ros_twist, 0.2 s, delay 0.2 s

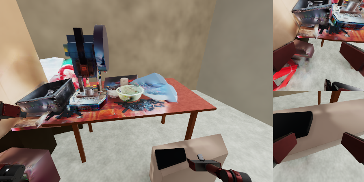R 631 -416 -272, 74 1 -67, 1 -100 -1, 92. L 520 569 174, 73 17 -66, 24 -97 1, 92. Base. Camera 80 1 505, 91 0 -41, 0 -100 1

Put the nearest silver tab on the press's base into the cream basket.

right_twist: {linear: {x: 0.000, y: 0.000, z: 0.000}, angular: {x: 0.00, y: 0.00, z: 0.00}}
right_gripper: {position: 0.092}
left_twist: {linear: {x: 0.000, y: 0.000, z: 0.000}, angular: {x: 0.00, y: 0.00, z: 0.00}}
left_gripper: {position: 0.091}
cmd_vel: {linear: {x: 0.047, y: -0.016}, angular: {z: -0.09}}
